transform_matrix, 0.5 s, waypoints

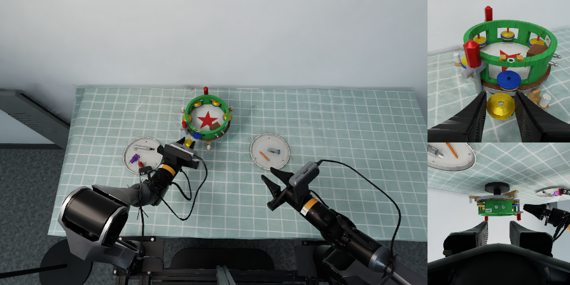R 222 -111 169, 69 60 -40, -65 76 1, 30. L 349 145 100, 85 -37 -37, -39 -92 0, 31. Camera 36 50 851, 39 1 -92, 2 -100 0
right matrix: -0.308 -0.652 0.693 0.222 -0.258 0.758 0.599 -0.111 -0.916 0.006 -0.402 0.169; gripper: 0.030
left matrix: 0.338 -0.395 0.854 0.349 -0.145 -0.919 -0.367 0.145 0.930 0.000 -0.368 0.100; gripper: 0.031

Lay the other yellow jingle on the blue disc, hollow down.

right matrix: -0.311 -0.651 0.692 0.222 -0.257 0.759 0.598 -0.111 -0.915 0.008 -0.403 0.169
left matrix: 0.333 -0.427 0.841 0.355 -0.160 -0.904 -0.396 0.131 0.929 -0.002 -0.369 0.102; gripper: 0.000
